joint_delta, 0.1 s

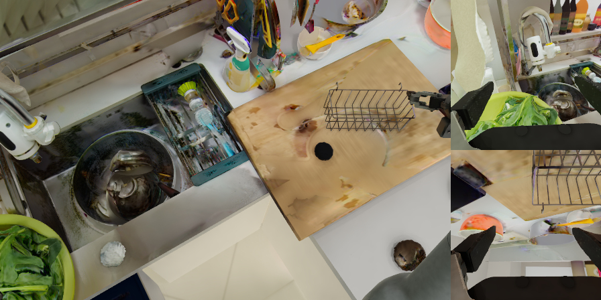R joints -79 -62 -35 107 -22 -10 25, 335 -704 180, 61 -36 -71, 51 86 0, 99. L joints 123 -36 -107 -140 -88 34 3, 416 322 319, 92 -27 -29, -28 -96 2, 100. Camera 143 -12 971, 36 -21 -91, -51 -86 0

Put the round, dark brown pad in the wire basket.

R509489478536565555462501
